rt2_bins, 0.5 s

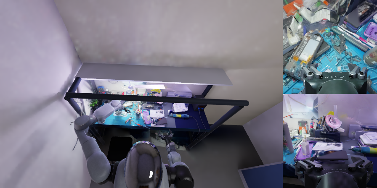R 416 -219 109, 95 14 -29, 15 -99 0, 102. L 657 177 55, 37 -31 -87, -67 -74 -2, 86. Camera -64 15 1239, 64 1 -77, 4 -100 2

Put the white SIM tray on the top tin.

0 128 128 128 128 128 128 0 115 117 124 128 132 152 41
